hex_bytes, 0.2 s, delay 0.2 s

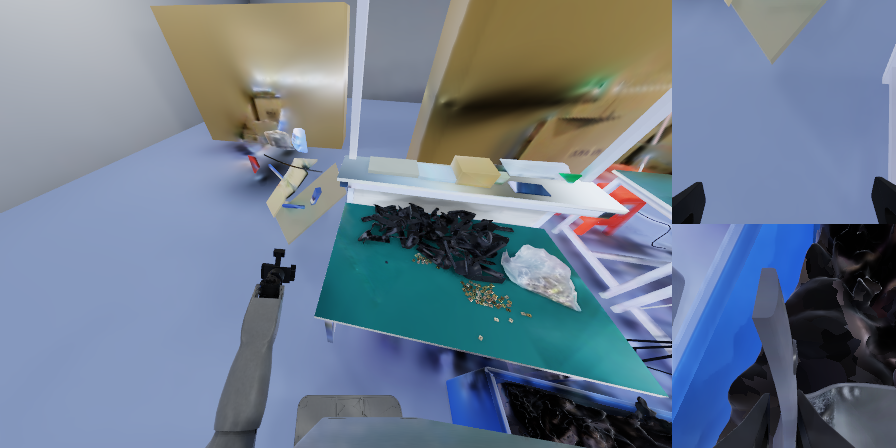R 712 971 -263, -17 79 59, 98 8 17, 13. L -245 734 438, -11 62 78, 99 17 1, 89. Base. Camera 817, 0 72 69, 100 0 0

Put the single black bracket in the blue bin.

7BD817835800800800E9380080080080080080002D800800800
